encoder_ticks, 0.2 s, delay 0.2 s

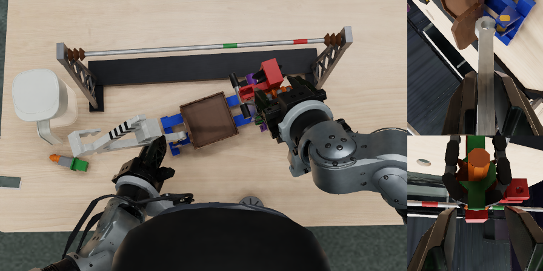R joints -38 -41 19 -34 -85 -60 61, 288 -73 229, 67 26 -69, -36 93 1, 42. L joints -9 43 -61 -4 88 36 -12, 235 99 76, 83 -24 -51, -24 67 -70, 14. Camera 109 20 821, 18 0 -98, 2 -100 0
1615,1585,2264,1662,1077,1367,2740,42,1946,2541,1351,1999,3050,2462,1906,14

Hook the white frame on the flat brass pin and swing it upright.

1606,1591,2269,1682,1063,1368,2736,0,1941,2528,1351,2020,3043,2457,1918,0
